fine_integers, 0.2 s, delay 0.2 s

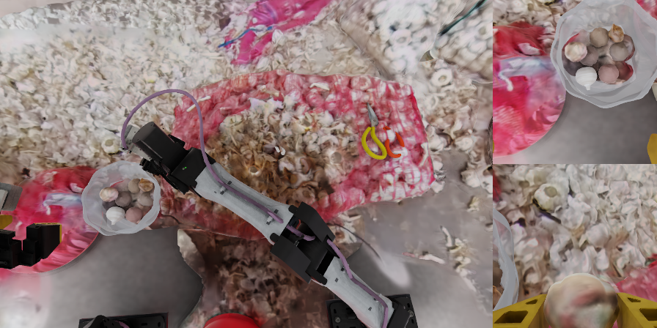R 438 220 144, 53 55 -65, 83 -50 25, 40. L 236 399 276, 48 -11 -87, -21 -98 1, 94. Camera 143 -4 789, 34 -2 -94, -7 -100 0
43836,22020,14371,-22594,-14501,-12062,4029,23622,39872,27581,29618,-3178,7831,9377

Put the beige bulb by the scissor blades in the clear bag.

40871,27477,15753,-21199,-13165,-12684,0,23631,39850,27596,29607,-3189,7861,9396
